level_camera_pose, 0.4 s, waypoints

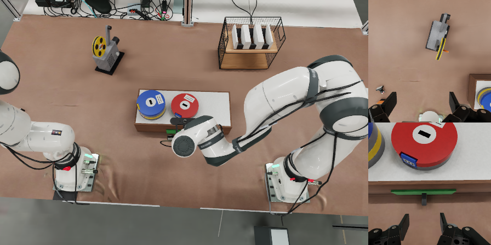R 8 985 351, 3 91 40, 100 -2 -3, 56. L -484 627 778, -6 100 -5, 100 6 -5, 89. Camera 1116, 1 92 40, 100 -1 0
R502746338503591540600498497056 L379657444494600495600506495089

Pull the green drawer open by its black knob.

R501763345502591542600500497055
